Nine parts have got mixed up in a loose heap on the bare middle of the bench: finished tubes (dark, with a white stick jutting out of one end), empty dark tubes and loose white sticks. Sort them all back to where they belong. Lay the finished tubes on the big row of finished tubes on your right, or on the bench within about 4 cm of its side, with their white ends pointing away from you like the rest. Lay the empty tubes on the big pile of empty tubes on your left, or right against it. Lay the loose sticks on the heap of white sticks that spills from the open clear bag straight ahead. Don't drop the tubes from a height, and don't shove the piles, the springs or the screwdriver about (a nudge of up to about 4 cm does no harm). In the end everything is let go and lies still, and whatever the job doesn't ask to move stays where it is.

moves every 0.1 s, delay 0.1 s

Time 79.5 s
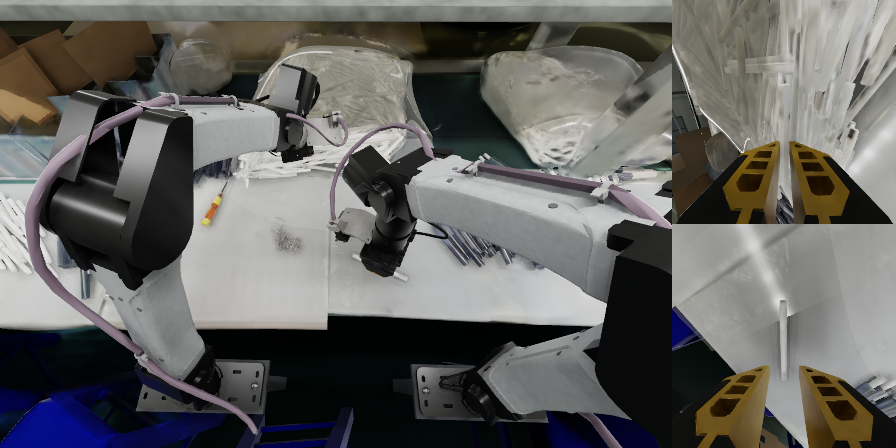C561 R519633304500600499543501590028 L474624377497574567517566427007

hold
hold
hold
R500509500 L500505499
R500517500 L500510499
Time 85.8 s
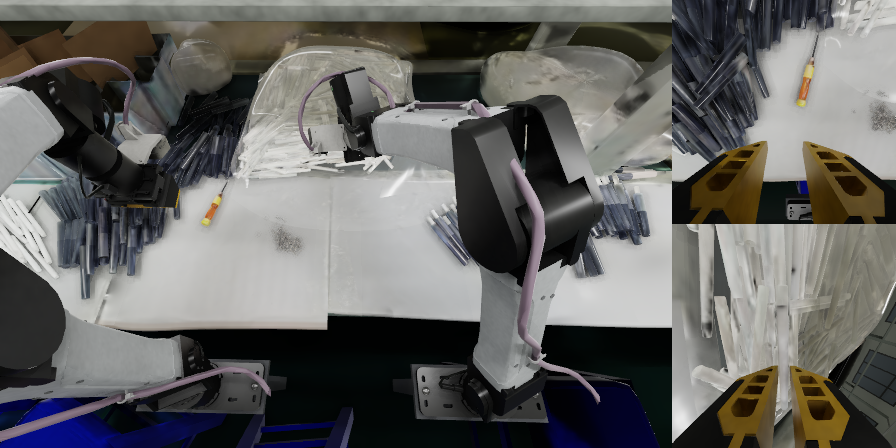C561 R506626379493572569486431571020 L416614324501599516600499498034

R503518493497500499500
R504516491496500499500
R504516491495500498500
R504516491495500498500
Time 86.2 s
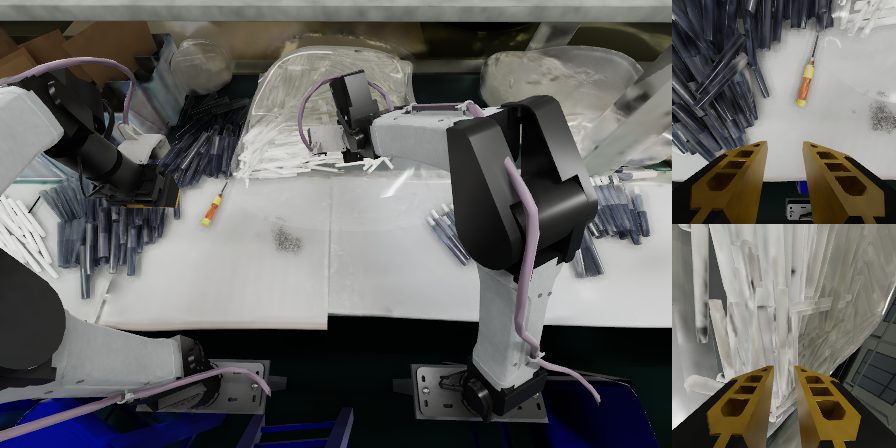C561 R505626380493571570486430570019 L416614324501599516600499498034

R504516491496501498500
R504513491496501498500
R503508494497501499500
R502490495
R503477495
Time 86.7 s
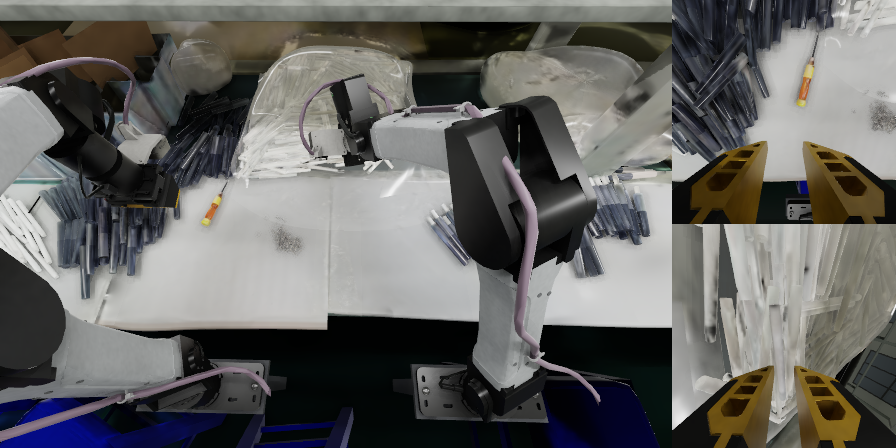C561 R506628378494574567485433572018 L416614324501599516600499498034

R506457485499501500508
R509439476502501501508
R515434459506501503523
R521437442508501504519
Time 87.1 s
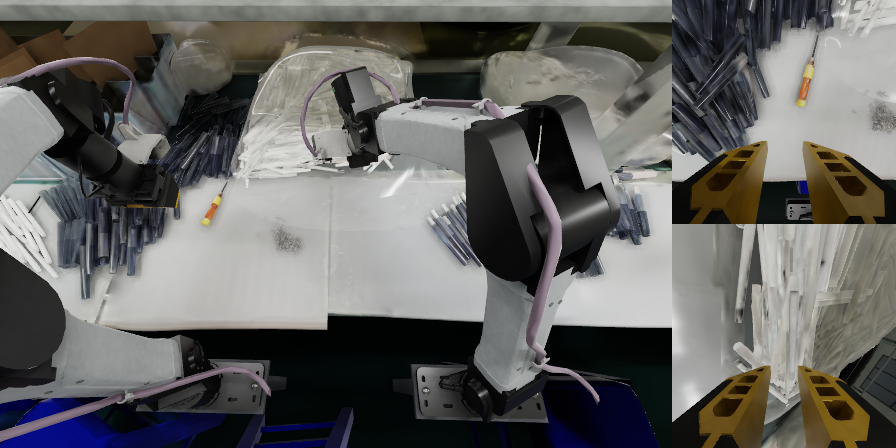C561 R510620370496577563483437576036 L416614324501599516600499498034

R523458435505501503522
R521475439504501502514
R512486459503501501509
R505489475
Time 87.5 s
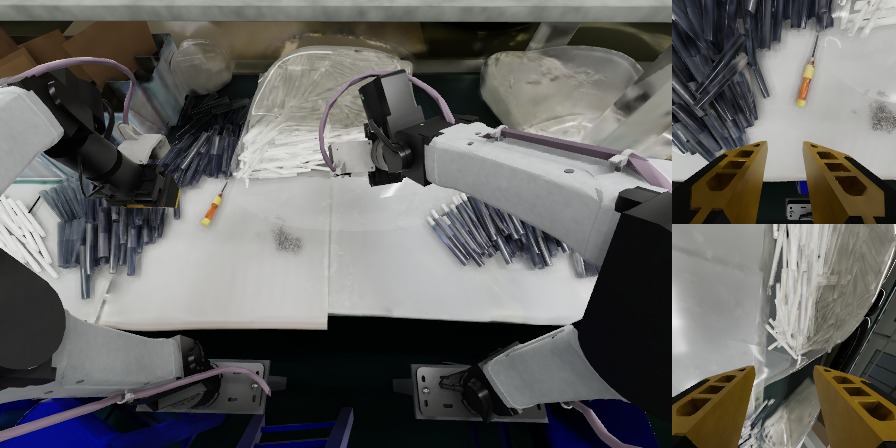C561 R519613350494576565485435575059 L416614324501599516600499498034

R500487490503501501500
R499487494503501501500
R498486496504501501500
R498486497504501501500
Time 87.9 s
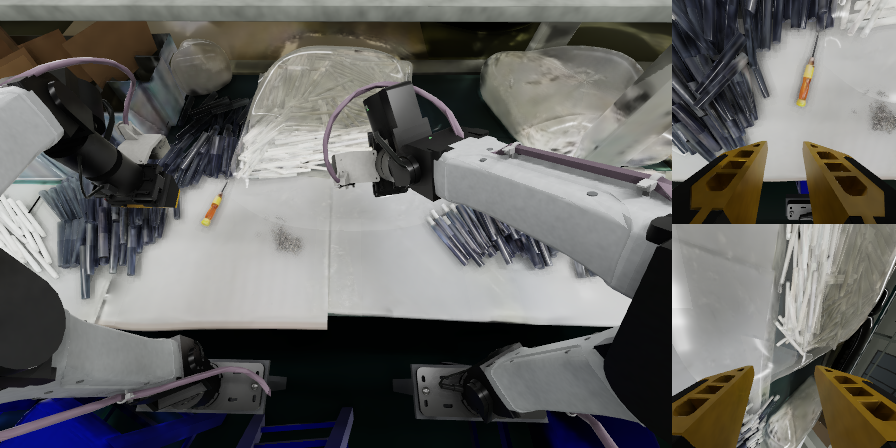C561 R519613348495576564485436575060 L416614324501599516600499498034

R498486497504501501500
R498485497504501501500
R499488497503501501500
R500493498
hold
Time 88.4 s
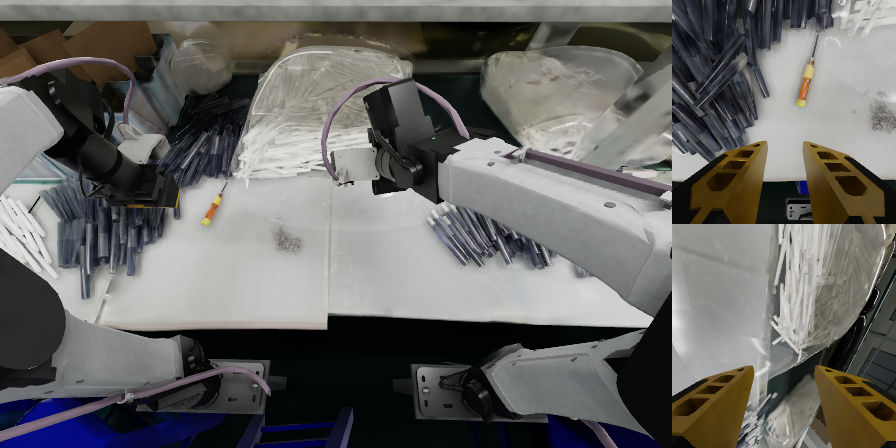C561 R519609348494574567486433573060 L416614324501599516600499498034

hold
hold
hold
hold
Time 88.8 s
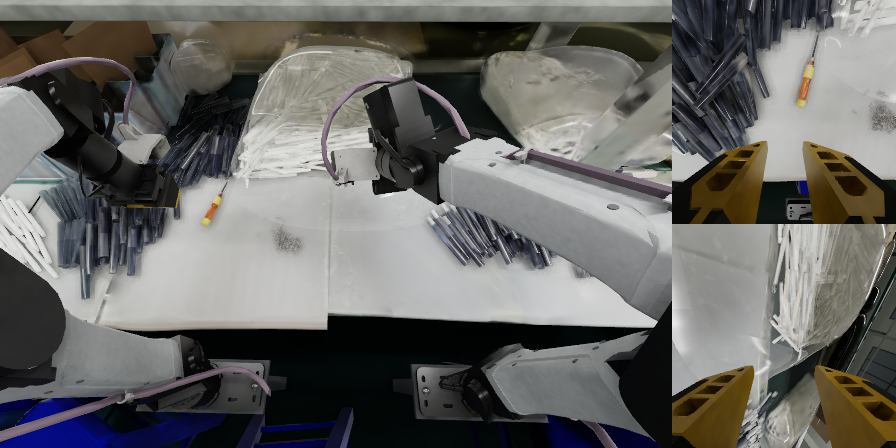C561 R519609348495574567486433573060 L416614324501599516600499498034

hold
hold
hold
hold
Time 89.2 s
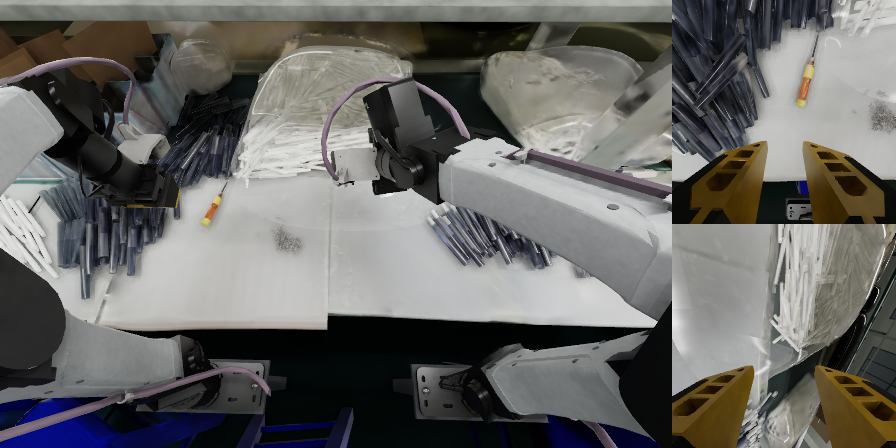C561 R519609348495574567486433573060 L416614324501599516600499498034

hold
hold
hold
hold
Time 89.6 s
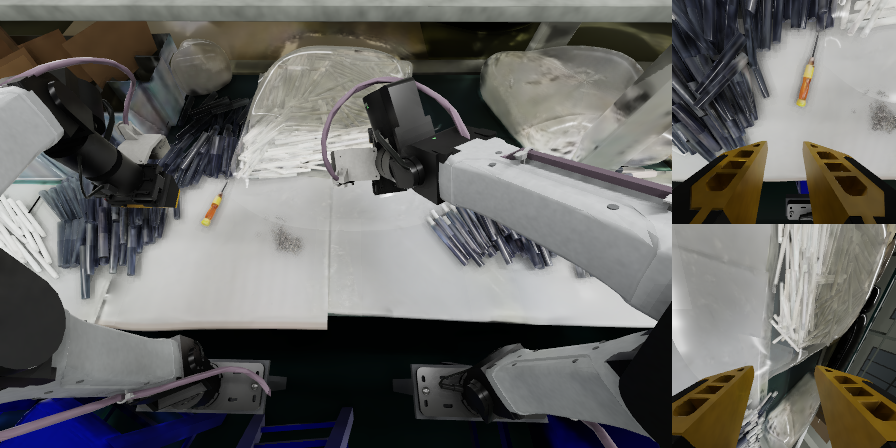C561 R519609348495574567486433573060 L416614324501599516600499498034

hold
hold
hold
hold
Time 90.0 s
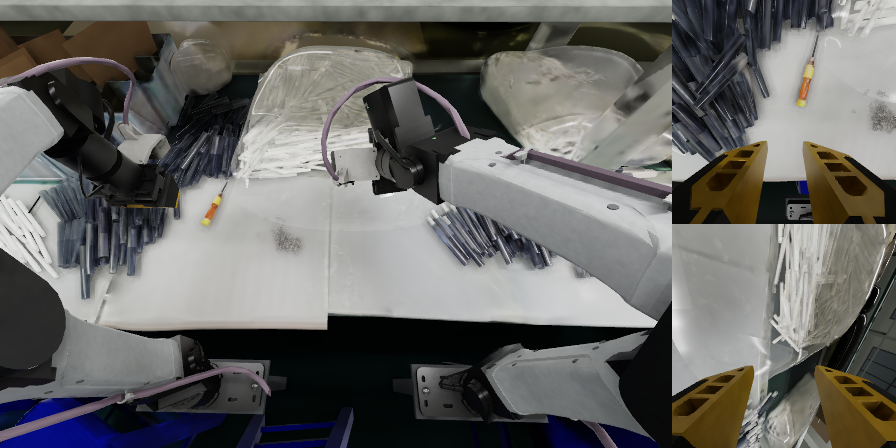C561 R519609348495574567486433573060 L416614324501599516600499498034

done
